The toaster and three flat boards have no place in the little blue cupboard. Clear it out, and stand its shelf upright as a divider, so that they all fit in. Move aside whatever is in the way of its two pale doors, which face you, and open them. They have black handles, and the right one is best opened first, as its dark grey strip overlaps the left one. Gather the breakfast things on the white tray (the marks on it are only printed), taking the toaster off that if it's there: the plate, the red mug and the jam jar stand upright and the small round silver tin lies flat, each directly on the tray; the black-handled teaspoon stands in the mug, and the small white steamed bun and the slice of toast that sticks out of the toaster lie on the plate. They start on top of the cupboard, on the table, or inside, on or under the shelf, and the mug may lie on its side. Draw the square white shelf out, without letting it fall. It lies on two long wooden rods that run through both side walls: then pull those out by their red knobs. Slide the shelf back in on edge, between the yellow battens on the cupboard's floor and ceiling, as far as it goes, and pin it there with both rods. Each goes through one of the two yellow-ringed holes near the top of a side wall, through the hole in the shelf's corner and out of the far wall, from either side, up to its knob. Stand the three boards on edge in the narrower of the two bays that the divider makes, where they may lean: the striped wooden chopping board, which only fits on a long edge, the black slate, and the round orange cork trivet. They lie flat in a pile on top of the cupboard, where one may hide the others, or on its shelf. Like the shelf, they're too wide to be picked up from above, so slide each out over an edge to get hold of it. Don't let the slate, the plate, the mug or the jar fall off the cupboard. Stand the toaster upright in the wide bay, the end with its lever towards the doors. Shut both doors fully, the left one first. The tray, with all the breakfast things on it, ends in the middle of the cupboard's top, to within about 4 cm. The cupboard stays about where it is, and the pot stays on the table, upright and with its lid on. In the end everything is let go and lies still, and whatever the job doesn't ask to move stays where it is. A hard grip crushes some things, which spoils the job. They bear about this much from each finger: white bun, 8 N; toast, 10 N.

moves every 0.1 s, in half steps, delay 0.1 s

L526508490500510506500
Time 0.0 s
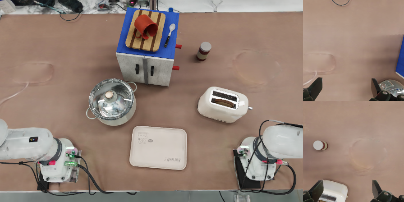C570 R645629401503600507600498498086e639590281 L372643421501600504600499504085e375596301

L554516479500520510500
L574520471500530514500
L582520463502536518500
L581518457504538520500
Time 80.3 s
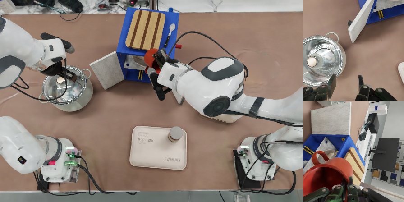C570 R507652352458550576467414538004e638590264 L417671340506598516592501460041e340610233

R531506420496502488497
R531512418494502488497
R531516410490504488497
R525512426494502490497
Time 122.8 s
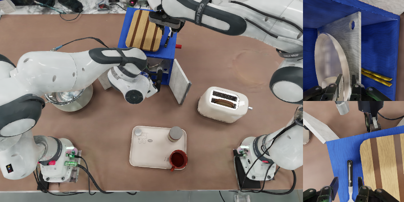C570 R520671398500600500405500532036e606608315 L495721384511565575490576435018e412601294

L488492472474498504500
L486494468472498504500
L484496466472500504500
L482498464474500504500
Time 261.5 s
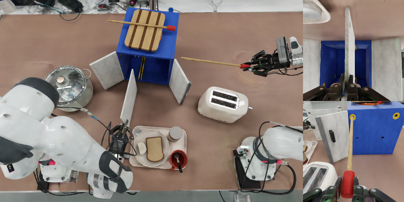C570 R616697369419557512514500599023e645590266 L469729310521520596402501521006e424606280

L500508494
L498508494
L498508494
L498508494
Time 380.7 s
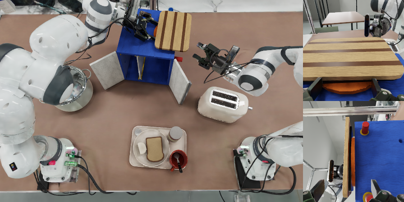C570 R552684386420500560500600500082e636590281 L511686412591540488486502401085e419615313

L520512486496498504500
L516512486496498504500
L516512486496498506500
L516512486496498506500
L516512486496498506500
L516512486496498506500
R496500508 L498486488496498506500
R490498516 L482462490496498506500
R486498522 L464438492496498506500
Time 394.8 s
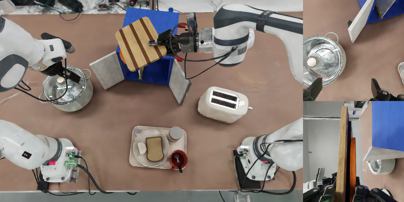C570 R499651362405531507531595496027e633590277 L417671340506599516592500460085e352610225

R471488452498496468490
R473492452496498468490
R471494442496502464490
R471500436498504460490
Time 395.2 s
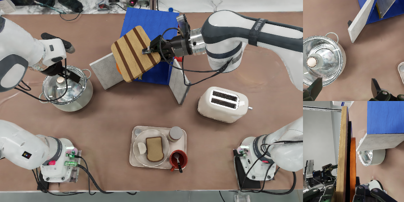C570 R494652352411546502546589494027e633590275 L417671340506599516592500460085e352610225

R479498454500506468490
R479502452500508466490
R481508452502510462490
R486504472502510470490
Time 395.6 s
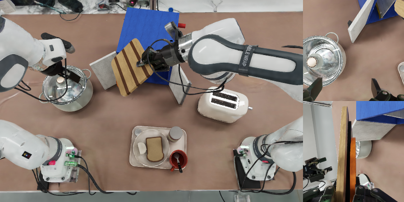C570 R490656340423564501564577492027e632590272 L417671340506599516592500460085e352610225

R482510472504510468490
R480518474506510464490
R484512488506510470490
R472522488508510470490
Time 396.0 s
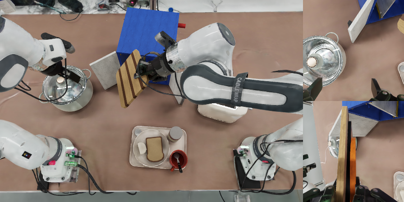C570 R489660331437577504577563490027e630590271 L417671340506599516592500460085e352610225

R464536492510510464490
R464530504508510472490
R454540507508508474490
R450548515512508472490
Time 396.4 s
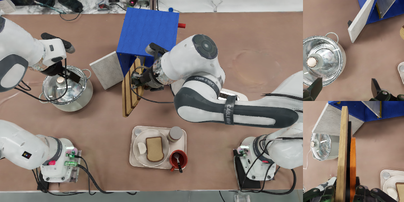C570 R487668325452587509586549490027e626591274 L417671340506599516592500460085e352610225

R452544521512508474490
R446550527512508478490
R442556533514506478490
R440564539518506478490
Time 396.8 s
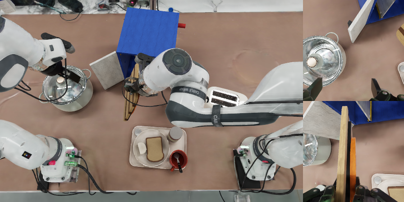C570 R484678325467593517593535489027e618593283 L417671340506599516592500460085e352610225

R436570537518506478490
R432576537518506478490
R434578541520506478490
R444556539518506486490
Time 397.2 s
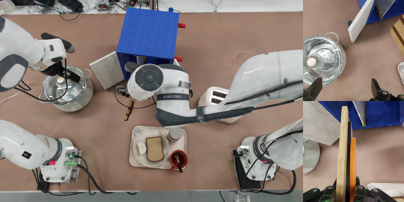C570 R479691326481595525597522489027e608599294 L417671340506599516592500460085e352610225

R444556541518506486490
R445558543522506482490
R447562545526506480490
R450552539522504484490
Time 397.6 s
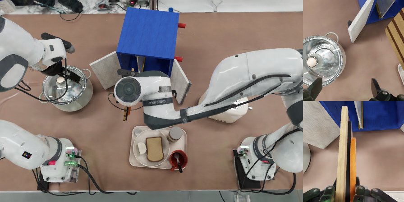C570 R475701329492594532599512488027e597607299 L417671340507599516592500460085e352610225

R448552537520504488490e424572523
R454544539518502488490e432568519
R460538542518504490490
R462532540518504492490
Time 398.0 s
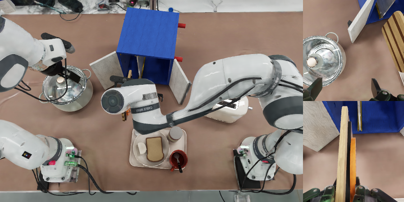C570 R471709330500593537599505488027e587614301 L417671340507599516592500460085e352610225

R466524536518502494490
R470520534516502494490
R474514532516502496490
R476512534516502496490
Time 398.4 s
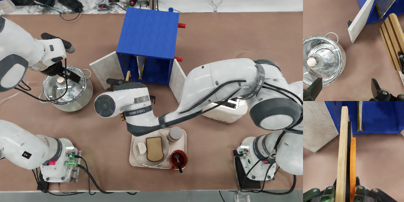C570 R469714331505592539599501487027e582620302 L417671340507599516592500460085e352610225

R476512534516502496490
R478514534516502496490
R478510532516500498490
R480506532514500500490
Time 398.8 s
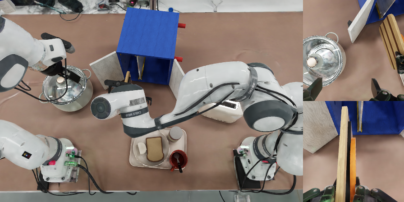C570 R468716331507591541599499486027e580623301 L417671340507599516592500460085e352610225

R484502530514500500490
R486498532514500500490
R488496532514500500490
R488496530514500500490
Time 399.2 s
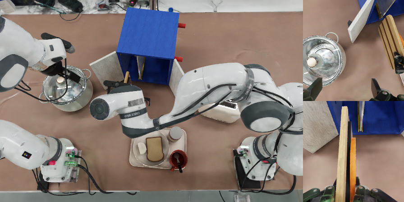C570 R467716332507590542599498486027e578624301 L417671340507599516592500460085e352610225

R488498524510500502490
R492502516506500500490
R496502508
hold
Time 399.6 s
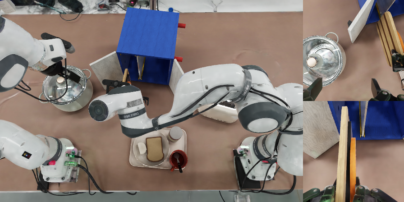C570 R465716335507588546599499486027e577625301 L417671340507599516592500460085e352610225

hold
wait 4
R504500514
R506500528
R508502542
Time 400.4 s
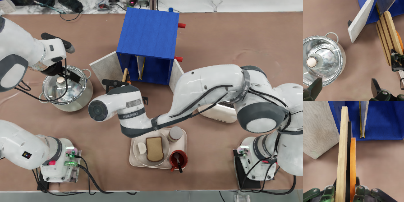C570 R465716336508588547599499485027e577626301 L417671340507599516592500460085e352610225

R507502550
R507504556
R505504560
R505506572496494502490
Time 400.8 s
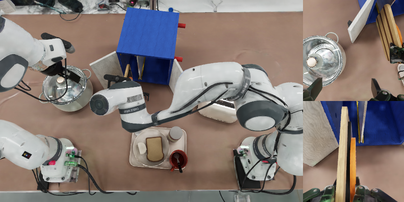C570 R468716343509588547599499483027e578626303 L417671340507599516592500460085e352610225

R503508582496494502490
R505510588496494502490
R503512592496494502490
R503514590496494502490
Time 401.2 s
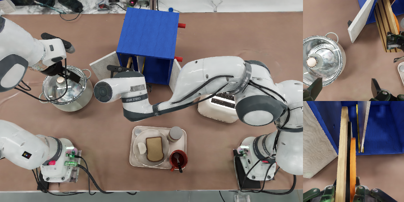C570 R470716356509588547599499483027e579627307 L417671340507599516592500460085e352610225

R501514590496494502490
R499512590498494502490
R499512586498494502490
R495510564496492502490
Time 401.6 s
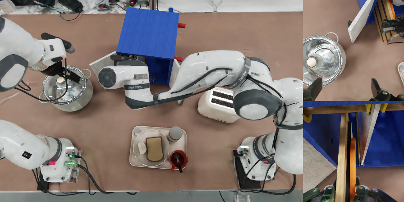C570 R472717369509587548599499483027e580629311 L417671340507599516592500460085e352610225

R493512556496492502490
R493512550496494502490
R493512546496494502490
R492510538498494504490
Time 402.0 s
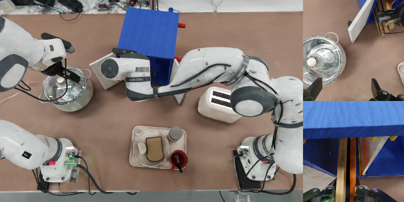C570 R473718377509588547599498483027e580632314 L417671340507599516592500460085e352610225

R492514530498494504490
R492518526498494504490
R492520522496494502490
R492522522496494502490
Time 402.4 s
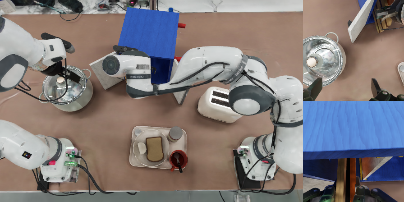C570 R473719380509588547599499483027e580633315 L417671340507599516592500460085e352610225

R492520520496494502490
R492520520498494502490
R492520520498494502490
R492516518498494502490
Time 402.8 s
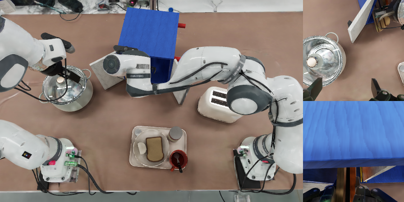C570 R473721382509588547599499483027e579635316 L417671340507599516592500460085e352610225

R492516516498494502490
R494516514496494502490
R494516512496494502490
R494516510496494502490
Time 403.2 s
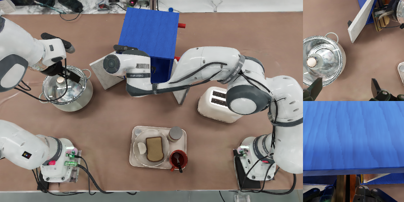C570 R473721383509588547599499483027e579635316 L417671340507598516592500460085e352610225

R494516510496494502490
R494516510496494502490
R494514508496494504490
R496516506
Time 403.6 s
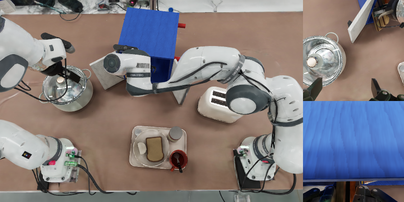C570 R473721384508588547599499485027e579636316 L417671340507599516592500460085e352610225

R496516500
R498516498
R498516498
R498516498498500502514
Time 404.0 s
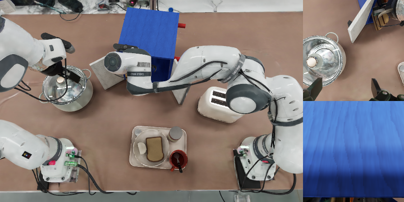C570 R472721384508588547599499486027e579636317 L417671340507599516592500460085e352610225

R498516496498500502514
R498516496498500502514
R500514496498500502509
R504510496
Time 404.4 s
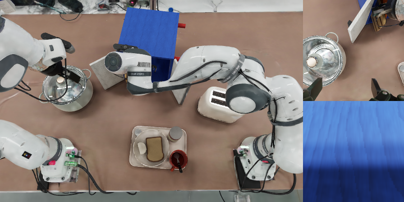C570 R472723384506588547599500487041e579636317 L417671340507599516592500460085e352610225

R506504494
R506500494
R506500494
R506500494
R506500494
R506500494
R504504488516502496500
R504508482532502494500
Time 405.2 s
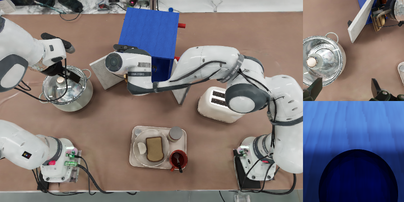C570 R471723385506588548599500487041e579637316 L417671340507599516592500460085e352610225

R504512476544504493500
R504514466550504493500
R504510464554504493500
R508506466556504493500
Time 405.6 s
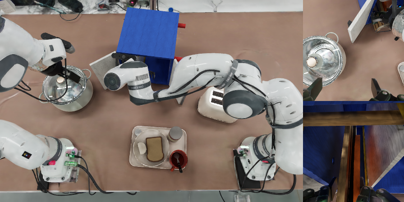C570 R470726382508574567599500488041e575637311 L417671340507599516592500460085e352610225

R516516470556504491500
R516522474554504491500
R518530480548506493500
R518534488542506494500
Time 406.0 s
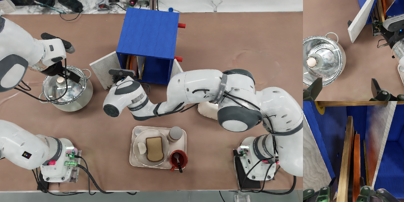C570 R469727376510554584599500489041e570639303 L417671340507599516592500460085e352610225

R520534500532506496500
R522532510528506496500
R520538512522506498500
R518548506516506498500
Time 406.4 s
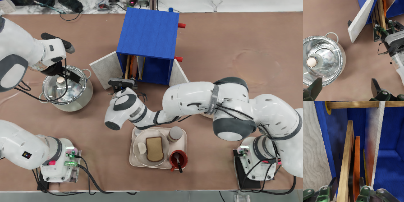C570 R469727374510539591599500489041e567643298 L417671340507599516592500460085e352610225

R518554502516506498500
R516562500514506498500
R516568498512506498500
R516572496510506498500
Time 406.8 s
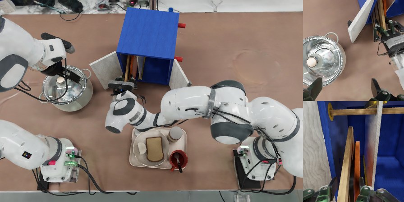C570 R469725374511531594599500488041e565645296 L417671340507599516592500460085e352610225

R518574498504506500500
R520576502
R524576506
R526574510498506500500
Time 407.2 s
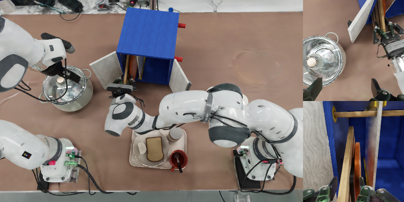C570 R468726373511528595599500488041e564647294 L417671340507599516592500460085e352610225

R526574510498506500500
R526574510498506500500
R526574508498506500500
R526574508498506500500
R526574508498506500500
R526574508498506500500
R526564508
R524554508
R524542508
R522532506
R522522506
R520514502
R518504504496506500500
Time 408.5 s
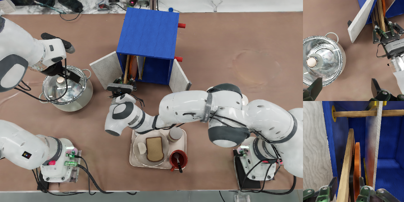C570 R468726373511528595599500488041e564648294 L417671340507599516592500460085e352610225

R518498506496506500500
R518494508496506500500
R518488508496506500500
R518484510496506500500
R516480508496506500500
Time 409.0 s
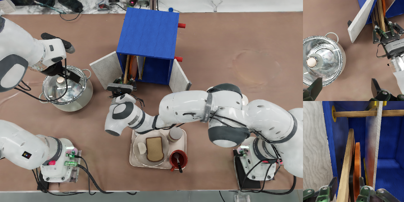C570 R468725374511528595599500488041e564648294 L417671340507599516592500460085e352610225

R516480506
R514480504
R514484500
R514486498
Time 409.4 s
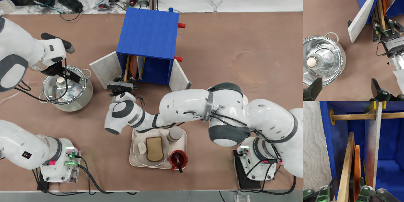C570 R468724375512528595599501487041e565647295 L417671340507599516592500460085e352610225

R512488496
R512488496
R512488496
R512488496
R512490496
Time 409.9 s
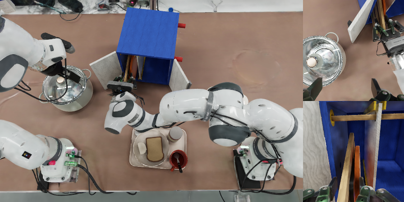C570 R469724375513528595599500487041e565647295 L417671340507599516592500460085e352610225

R510490496
R508494496
R508498496
R506502498
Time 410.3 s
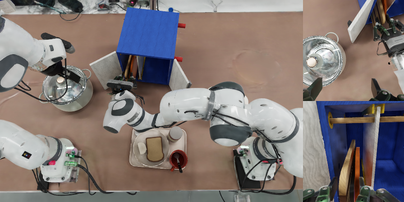C570 R469722375514530594599500486041e565645295 L417671340507599516592500460085e352610225

R504502498
hold
hold
R498498496
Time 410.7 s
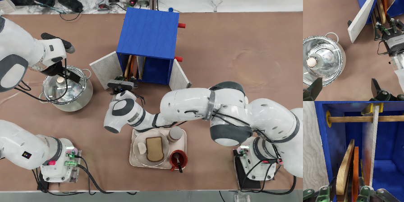C570 R470723375514530594599499486041e565645295 L417671340507599516592500460085e352610225

R498498496
hold
hold
hold
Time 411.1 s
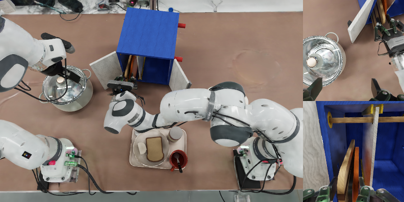C570 R470722374514530595599499486041e565645294 L417671340507599516592500460085e352610225

hold
R502510500
R502522498
R500530498
R500538498
R496542498
